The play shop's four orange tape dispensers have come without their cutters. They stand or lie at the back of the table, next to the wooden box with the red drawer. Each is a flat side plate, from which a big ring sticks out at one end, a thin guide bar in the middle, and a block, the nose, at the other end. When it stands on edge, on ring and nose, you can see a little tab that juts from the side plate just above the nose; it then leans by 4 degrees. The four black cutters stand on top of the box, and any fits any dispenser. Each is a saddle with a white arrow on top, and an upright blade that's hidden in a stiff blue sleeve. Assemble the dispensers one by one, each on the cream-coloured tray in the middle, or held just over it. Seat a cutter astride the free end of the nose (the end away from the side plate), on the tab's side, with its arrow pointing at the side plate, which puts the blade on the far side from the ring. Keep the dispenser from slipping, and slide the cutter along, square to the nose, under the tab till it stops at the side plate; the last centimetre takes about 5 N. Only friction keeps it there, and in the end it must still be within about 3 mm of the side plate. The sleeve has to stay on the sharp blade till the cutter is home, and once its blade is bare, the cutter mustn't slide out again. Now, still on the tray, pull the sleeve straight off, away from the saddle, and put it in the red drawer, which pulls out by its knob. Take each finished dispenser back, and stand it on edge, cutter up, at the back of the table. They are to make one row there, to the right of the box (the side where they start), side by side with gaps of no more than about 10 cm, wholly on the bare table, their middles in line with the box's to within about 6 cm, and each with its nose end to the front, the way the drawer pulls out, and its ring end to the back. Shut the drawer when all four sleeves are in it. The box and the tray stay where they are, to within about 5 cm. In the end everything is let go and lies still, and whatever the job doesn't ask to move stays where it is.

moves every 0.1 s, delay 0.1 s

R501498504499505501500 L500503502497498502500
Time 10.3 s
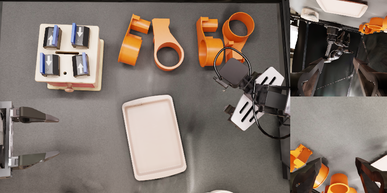C581 R561684280482596519438504421062 L459655254598521507489519598063

R502497509499510502500 L500505505493497505500
R504492522497523505500 L499512511485492512487
R506488533495534508500 L500515517479488518487
R506484544493545509500 L500518523474480524493
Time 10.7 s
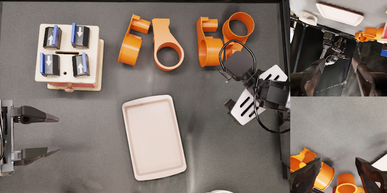C581 R562684284483597519426501432062 L458660256594532510480530593054

R506482549492551510500 L500519521474479526500
R503487534495534506500 L501512518484482520500
R503491534494534505469 L500513520490478523500
R502493539491541506469 L500517524490473528500
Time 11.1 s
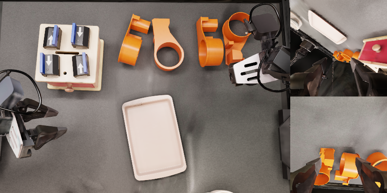C581 R565680297486597518403490478056 L457668263576562517445548568051

R506494549489551506481 L500520528495466531500
R507495552488553506500 L499521530501461531500
R506494551489551506500 L500520528510464527500
R506494551489550506500 L500518528517468523500
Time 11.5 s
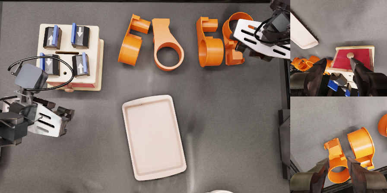C581 R567680311490599511409486539032 L456678272534587536408524530051

R506494551490548506500 L502515523516479515500
R506494551490547507500 L503511519514487509500
R507495550490546507500 L504505513508495503500
R507495550491544507500 L504499508505499500500
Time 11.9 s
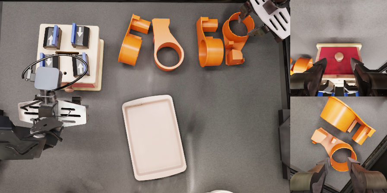C581 R569681327488599502449492585032 L455686280505584554400502505051

R506501543493536505500 L505495503
R504507536495529504500 L504494502
R502515524498518503500 L504494501
R501520515500510503500 L504493501
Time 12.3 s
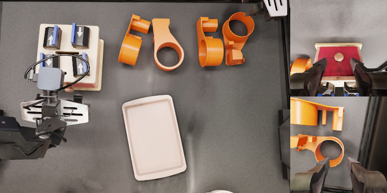C581 R570685339484599498489501599032 L455687281504583556400501505051

R501516510501505502500 L503493501
R502513505 L504493501
R502506503 L504493501
R502500502 L504493501
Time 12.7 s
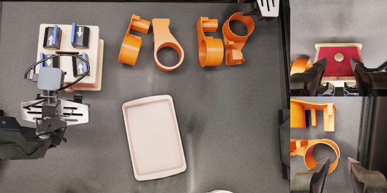C581 R569691342482598498494501600032 L455687281503583556400501504051

R503497501 L504493501
R503495501 L504493501
R503496501 L504493501
R502495502 L503493501
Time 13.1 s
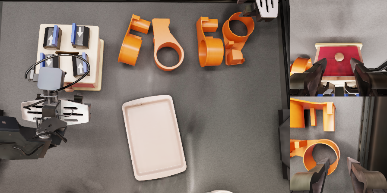C581 R569692342482598498494501600032 L455687281504583556400501505051

R502495502 L502495500
R502495502 L501496500
R502495502 L501497499
R502495502 L501497499
R502495502 L502497499
R502495502 L502497499
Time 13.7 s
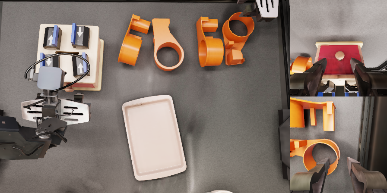C581 R570692342482598498495501600032 L456687281504582557400502505051

R501495501 L501497499
R501495502 L501497499
R501495502 L502497499
R501495502 L502497499
R501495502 L501497499
R501495502 L501497499
R500495501 L501497499
R500496501 L501497500
R500496501 L501497499
R500496501 L501497499
R500496501 L501498499
R500497501 L501498499
L501498500
L501498500
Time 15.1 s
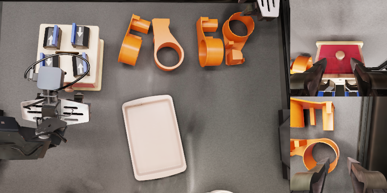C581 R570692343482598499495500600032 L456686281504582557400502505051

hold
R501501500 L501500500
R501503500 L500502501
R501510498 L499508505500499500500
R502517496 L497514508
R502522496 L495518511
R502525495 L493520512500499503500
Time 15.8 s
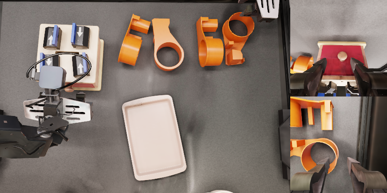C581 R570693343481598500496499600032 L457688283506582557400504505051

R502523495 L493517509500499503500
R502519495 L493514506
R502514496 L493509503500500502460
R501511496 L494507503500500502460
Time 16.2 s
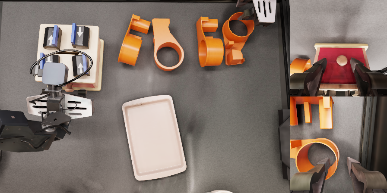C581 R571698342481598501496499600032 L457692285505582557400503504044

R501509496497499499468 L494506502500499502473
R501508496498499499468 L495505501499499502486
R501507497498500499482 L495505501499499502486
R500506498498500499495 L495505501499499502486
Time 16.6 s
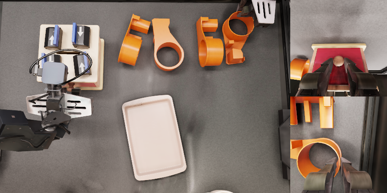C581 R571699342482598500496499600006 L456692286505582558400503504024

R501506497498500499495 L495505501
R501506498499499499495 L495505500
R500506498 L496505500
R501507497 L495505500
R501506497 L495505501
R500506498 L495505501
R500507497 L495505501
R500506497 L496505500
R500506498 L496505500
R500506498 L495505501
R500507497 L496505500
R500507497 L496505500
R500506497 L495505501
R500506497 L495505501
R500506498 L495505500
R501507497 L495505501
R501507497 L495505501
R500505497 L495505501
R500506497 L496505500
R500506498 L495505500
R500506497 L496505500
R501507497 L495505501
R500506498 L495505501
R500506497 L496505500
R500505497 L495505500
R500498496 L496505496
R500491495 L495505492
R500475491 L496504483
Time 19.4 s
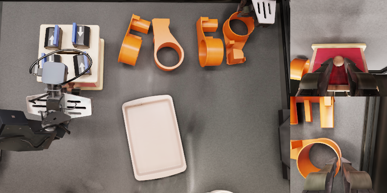C581 R571699342482598499495500600006 L456692286505582558400503504024

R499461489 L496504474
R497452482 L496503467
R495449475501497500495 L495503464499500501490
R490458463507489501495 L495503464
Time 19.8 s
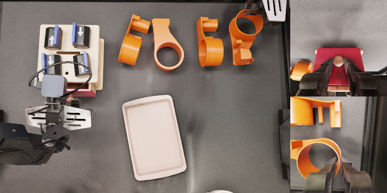C581 R572685337482598499496500600003 L456692277505582557400503504024

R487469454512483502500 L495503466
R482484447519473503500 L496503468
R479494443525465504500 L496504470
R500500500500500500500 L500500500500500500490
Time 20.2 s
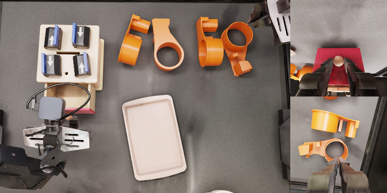C581 R568674322477597512473482595000 L456692266505582557400503505024

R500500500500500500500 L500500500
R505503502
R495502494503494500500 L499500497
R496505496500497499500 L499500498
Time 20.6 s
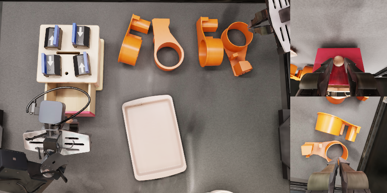C581 R568672321475595516470476593000 L456692265505582557400503504024

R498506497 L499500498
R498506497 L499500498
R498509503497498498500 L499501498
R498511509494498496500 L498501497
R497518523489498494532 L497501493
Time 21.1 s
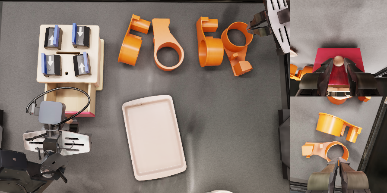C581 R567673320476596514469478592000 L456692265505582557400503504024

R497522535485499494532 L497502490
R499530536486500495522 L496503489500499501490
R499536532488500496505 L495504489
R498536520493499498500 L495504490
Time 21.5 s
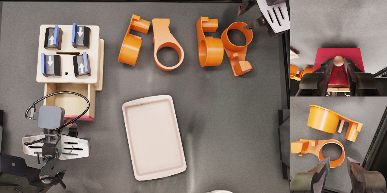C581 R566681330482598499466495594030 L456692262506582557400503505024

R499534511497500499500 L495504492500499502490
R499524506 L496504495500499502522
R500517503 L496505497500499502522
R501511500 L495503498500499502516
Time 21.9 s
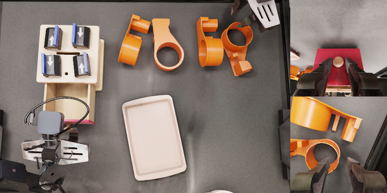C581 R566691334484599495466499594031 L456693259505582557400503505036

R502507499 L496502498
R502506499 L497495494
R502505499 L497489491
R502505498 L498476488499504502500
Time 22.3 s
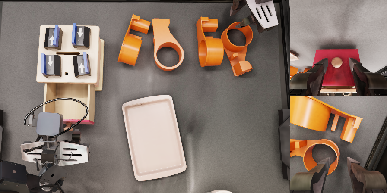C581 R565692334484599496466498594031 L455692258504582557400502503045

R502505499 L498465489497507504500
R502505498 L498456498493514506500
R502505499 L498451508491519507500
R502505499 L498451519491525508500
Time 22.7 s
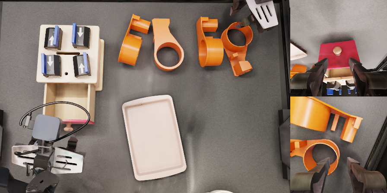C581 R565692334484599496466499594031 L455680255507585552402496518045

R502505498 L498453524492528509500
R502505498 L497464525494532513483
R502505498 L496473524496534516483
R501504499 L496485523496536519491
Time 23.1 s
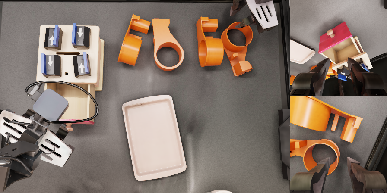C581 R566692334484599496466499594031 L453664263511591541419485556033

R502505499 L496491522496536521500
R501503499 L495495522495537521500
R501503499 L495497521495538520500
R501503499 L496498521493539518500
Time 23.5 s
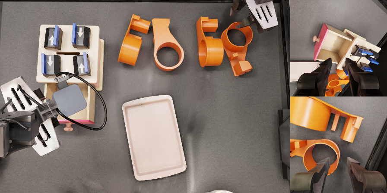C581 R566692334484599495466499594031 L450660272505594532462472588029

R501503499 L496498521492539517500
R501503499 L496497521491540515500
R501503499 L496498521490540514500
R501503499 L497498521490541512500
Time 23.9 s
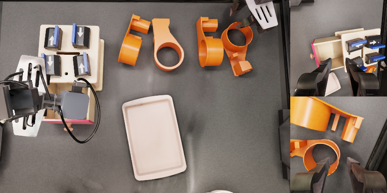C581 R566693334484599495466499594031 L447659280498597523519478596029

L497497521489541510500
L496498521489541507500
L496498521489541506500
L496498521489542503500
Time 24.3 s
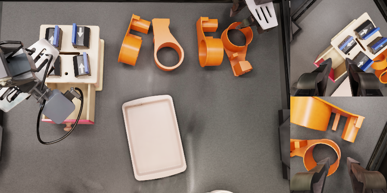C581 R566693334484599494466500594031 L445658289495599514570494571029

L497498520489543502500
L498501519490539500500
L498505516491534499500
L499512511493524499500
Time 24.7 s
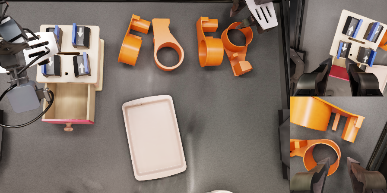C581 R566693334484599494466500594031 L443657297496600505597502524029

L501517507495515498500
L502518503496507499500
L501517499497503499500
L500512497
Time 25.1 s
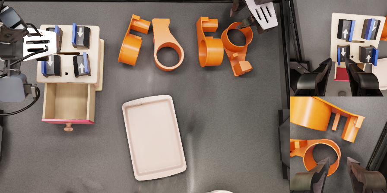C581 R566693334484599494466500594031 L443661300499600502600501506029

L500508497
L499506497
L499506497
L499506498
L499506498
L499505497
L500505497
L500505497
L500505497
L500505497
L500505497
L500505497
L500505497
L500505497
L500505497
L500505497
L500505497
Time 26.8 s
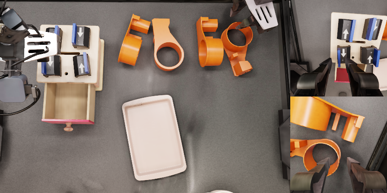C581 R566693334484599494466500594031 L443662300499600502600501505029

L499504498
L499504498
L500504499
L499504498
L500503498
L499503498
L500503499
R501502501 L500503498
R502503501 L500503499
R503510501 L500503498
R504516500500501501500 L500503498
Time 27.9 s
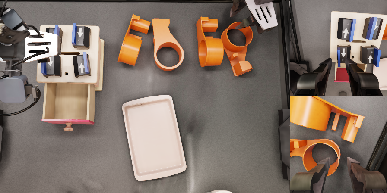C581 R566694334484599495466500594031 L443662300499600501600501505029

R504519500 L500503499
R503520499 L500503499
R501516499 L500503499
R501511498 L500503498
